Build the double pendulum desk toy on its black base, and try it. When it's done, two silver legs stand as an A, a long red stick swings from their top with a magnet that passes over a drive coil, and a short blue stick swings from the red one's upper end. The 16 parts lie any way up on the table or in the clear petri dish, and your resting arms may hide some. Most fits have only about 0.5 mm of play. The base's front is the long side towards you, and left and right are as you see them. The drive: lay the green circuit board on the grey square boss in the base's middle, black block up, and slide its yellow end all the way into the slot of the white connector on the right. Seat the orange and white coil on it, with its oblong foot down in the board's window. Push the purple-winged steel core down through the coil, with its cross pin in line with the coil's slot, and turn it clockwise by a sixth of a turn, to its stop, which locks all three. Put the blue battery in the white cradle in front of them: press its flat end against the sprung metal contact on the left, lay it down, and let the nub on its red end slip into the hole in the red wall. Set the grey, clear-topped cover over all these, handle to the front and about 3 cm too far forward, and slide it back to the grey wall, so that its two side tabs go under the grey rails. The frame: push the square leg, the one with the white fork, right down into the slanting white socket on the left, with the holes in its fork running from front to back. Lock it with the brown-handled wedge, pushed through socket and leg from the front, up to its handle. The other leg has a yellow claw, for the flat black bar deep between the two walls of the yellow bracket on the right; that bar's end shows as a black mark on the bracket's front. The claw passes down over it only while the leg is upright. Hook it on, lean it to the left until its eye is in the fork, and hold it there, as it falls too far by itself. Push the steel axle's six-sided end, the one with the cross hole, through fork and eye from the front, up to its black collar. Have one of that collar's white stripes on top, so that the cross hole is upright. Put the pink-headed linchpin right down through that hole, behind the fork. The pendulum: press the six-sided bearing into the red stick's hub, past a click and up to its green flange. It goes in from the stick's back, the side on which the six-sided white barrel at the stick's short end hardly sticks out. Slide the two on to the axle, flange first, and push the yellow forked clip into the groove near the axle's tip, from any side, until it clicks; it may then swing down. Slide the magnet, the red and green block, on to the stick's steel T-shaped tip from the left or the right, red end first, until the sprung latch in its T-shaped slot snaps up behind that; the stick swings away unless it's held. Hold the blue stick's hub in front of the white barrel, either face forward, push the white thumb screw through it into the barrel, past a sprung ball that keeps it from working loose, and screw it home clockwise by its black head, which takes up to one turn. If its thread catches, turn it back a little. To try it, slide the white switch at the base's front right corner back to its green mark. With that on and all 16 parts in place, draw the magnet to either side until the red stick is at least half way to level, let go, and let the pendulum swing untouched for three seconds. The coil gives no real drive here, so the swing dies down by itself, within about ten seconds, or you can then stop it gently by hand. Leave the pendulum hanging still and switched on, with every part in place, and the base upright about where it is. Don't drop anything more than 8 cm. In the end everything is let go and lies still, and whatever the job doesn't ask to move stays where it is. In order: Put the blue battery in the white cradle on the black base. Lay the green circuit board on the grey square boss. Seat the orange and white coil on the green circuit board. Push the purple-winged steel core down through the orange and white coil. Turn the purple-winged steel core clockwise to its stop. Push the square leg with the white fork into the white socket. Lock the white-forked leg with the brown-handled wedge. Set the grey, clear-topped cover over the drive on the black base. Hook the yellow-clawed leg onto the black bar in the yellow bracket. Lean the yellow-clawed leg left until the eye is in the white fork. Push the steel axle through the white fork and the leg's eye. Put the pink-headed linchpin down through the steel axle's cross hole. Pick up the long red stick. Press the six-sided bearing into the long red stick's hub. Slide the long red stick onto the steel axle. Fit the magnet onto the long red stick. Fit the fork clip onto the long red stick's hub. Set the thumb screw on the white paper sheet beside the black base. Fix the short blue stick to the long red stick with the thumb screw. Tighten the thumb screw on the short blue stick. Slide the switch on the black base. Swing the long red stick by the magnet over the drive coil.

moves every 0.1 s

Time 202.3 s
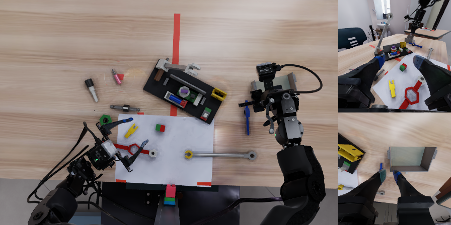C585 R564786289496598518598500522015e571717228 L478774264581501559559501419069e427729205

R500512501
R501512500
R500511500
R501507501
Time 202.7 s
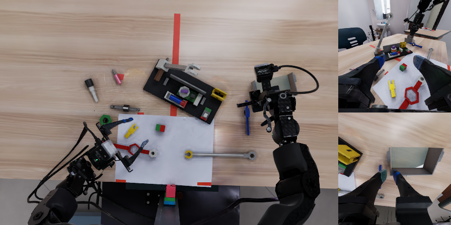C585 R564790289497598517598500522013e568719229 L478774264581501559559501419069e427729205

R501505501
R500506502
R500508502
R501507501
